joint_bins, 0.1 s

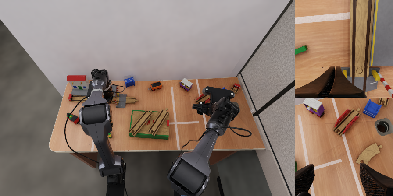R joints -37 64 -53 13 59 -27, 227 -273 199, 44 -11 -89, -23 -97 0, 67. L joints 9 108 -76 0 65 -79, 349 209 71, -2 1 -100, 100 -5 -2, 1. Camera -130 13 921, 50 -1 -86, -2 -100 0

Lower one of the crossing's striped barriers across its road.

128 128 128 128 128 128 167 124 128 128 128 128 124 3
